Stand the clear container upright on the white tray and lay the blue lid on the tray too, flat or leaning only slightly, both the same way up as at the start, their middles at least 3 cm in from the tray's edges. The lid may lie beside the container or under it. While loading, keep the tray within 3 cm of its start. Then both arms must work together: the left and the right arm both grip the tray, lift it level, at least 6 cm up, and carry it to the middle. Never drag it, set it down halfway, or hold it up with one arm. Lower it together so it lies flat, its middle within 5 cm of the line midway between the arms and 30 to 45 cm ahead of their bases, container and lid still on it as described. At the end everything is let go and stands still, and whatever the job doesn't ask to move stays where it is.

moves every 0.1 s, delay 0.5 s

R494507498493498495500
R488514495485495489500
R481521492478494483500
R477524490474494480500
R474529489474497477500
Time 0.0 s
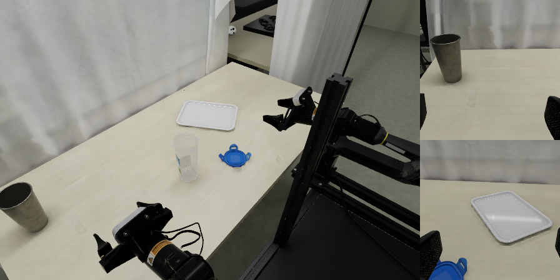C542 R552634437423524559561497580100 L448633332426524563566504575100

R472531488475498475500
R469535488478502473500
R466538489482504472500
R463542489486507473500
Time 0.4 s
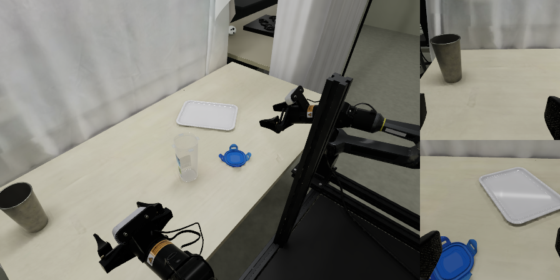C542 R547641435427549547555503583100 L448633332426524563566504575100

R461544488489508474500
R467538490494508480500
R474530492498508485500
R486517497500505491500
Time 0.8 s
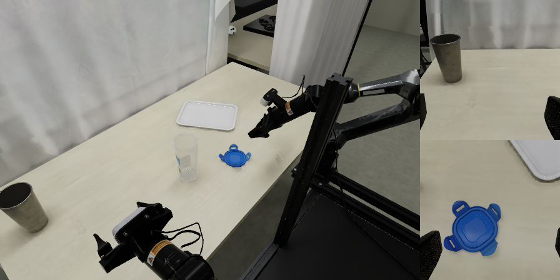C542 R539651430443577529556511582100 L448633332426524563566504575100

R494508500501503495500
R499503502
R501501502
R500500502
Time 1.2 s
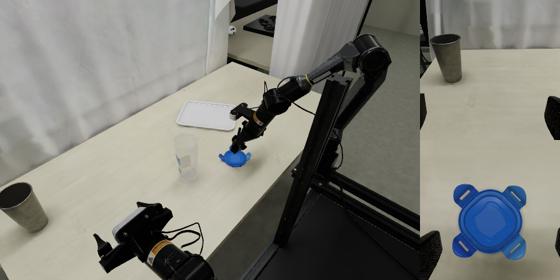C542 R526666426471593521565503575100 L448633332426524563566504575100

R500500502
R500500502
hold
hold
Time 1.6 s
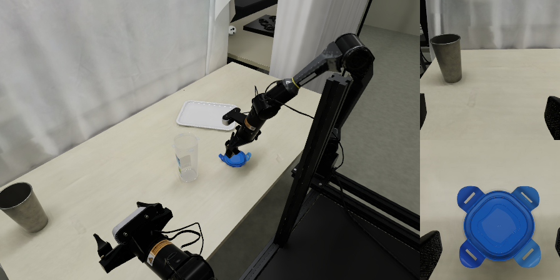C542 R524668425474594522568502574100 L448633332426524563566504575100

hold
hold
R499510501
R498520502
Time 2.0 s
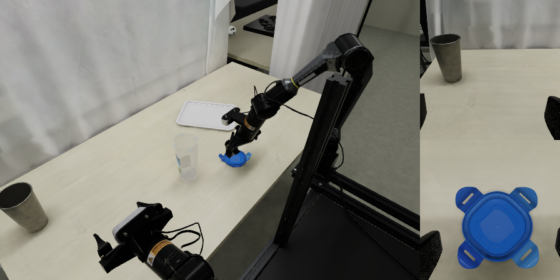C542 R524668426475594523567500574100 L448633332426524563566504575100

R497527502
R497529502
R498520501
R498516500
R499516501
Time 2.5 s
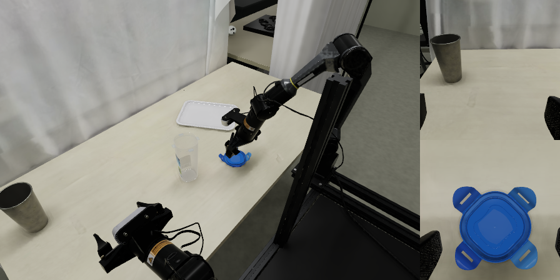C542 R524670426476594524568499574100 L448633332426524563566504575100

R500517501
R501516500
R501512500
R502507499
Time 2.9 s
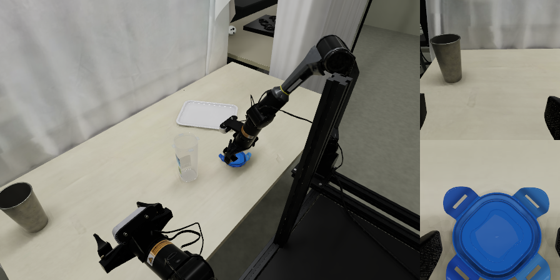C542 R523677427476594524567498574100 L448633332426524563566504575100

R502504499
R504503499
R504503499
R504503499
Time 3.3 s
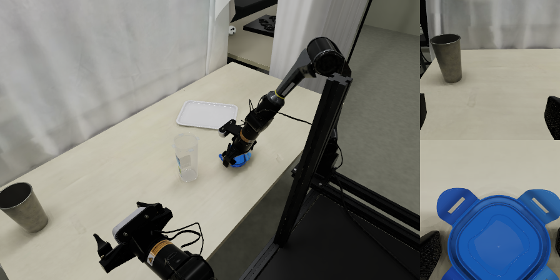C542 R522682427475594524567499574100 L448633332426524563566504575100

R504503499499501500465
R504503499499501500465
R504502500499501499478
R504502500499501499478
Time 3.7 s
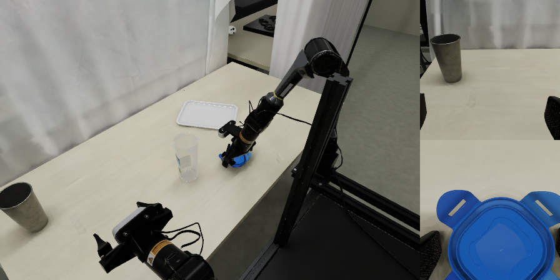C542 R522682427474594524567499574100 L448633332426524563566504575100

R504502500500501499478
R503495500
R503488500
R503489500
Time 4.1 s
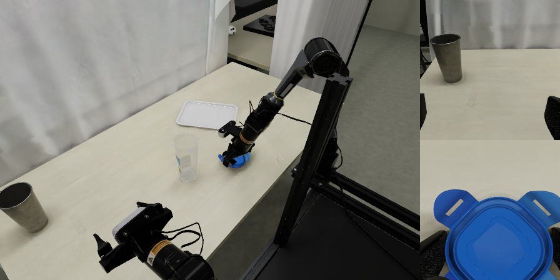C542 R521682427473594523567500574087 L448633332426524563566504575100

R499490501
R496492502
R495492502
R494492502
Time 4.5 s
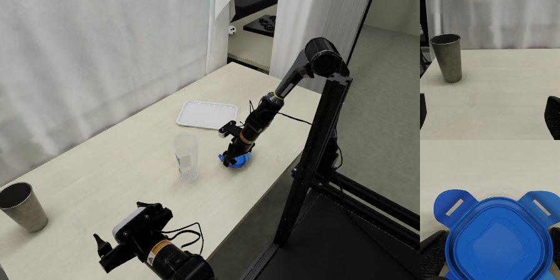C542 R523682427475594523568500574087 L448633332426524563566504575100

R494493502
R495494501
R495495501
R495497500
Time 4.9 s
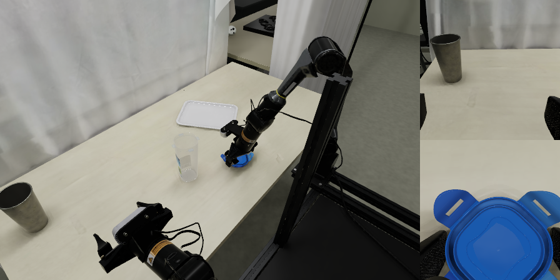C542 R524681426476595522568500573087 L448633332426524563566504575100

R496498500
R498499500
hold
hold
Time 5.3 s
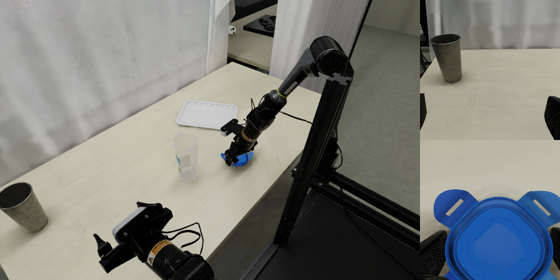C542 R523680427475594523568500573087 L448633332426524563566504575100

hold
R500488500501499500490
R500476500
R495467511500501499490
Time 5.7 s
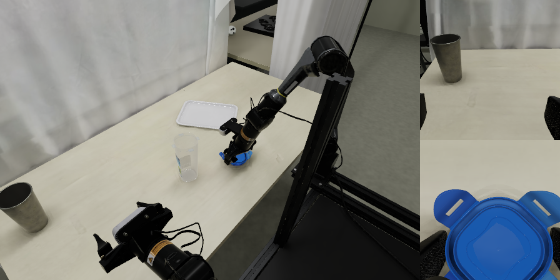C542 R522680427475594523568500573087 L448633332426524563566504575100

R490464521499503498490
R485475531498504497490
R483487536499503497490
R483497538499503497490
R488502527
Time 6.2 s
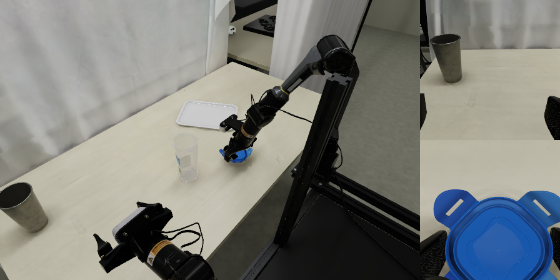C542 R522673428474593524568500573087 L448633332426524563566504575100

R488502527
R485502531
R482502537
R487502528
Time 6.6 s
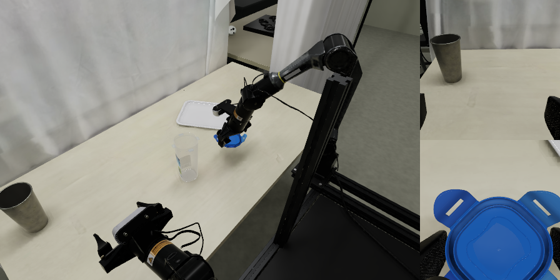C542 R516666439478594524572499570087 L448633332426524563566504575100

R487502528
R485502531
R481501537
R487502528
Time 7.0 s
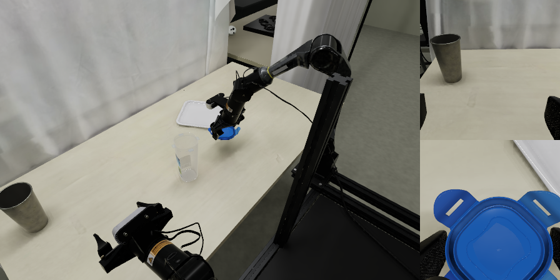C542 R511666449479595524572499569087 L448633332426524563566504575100

R487502528500499500490
R485502532500498500490
R482502538
R487502528
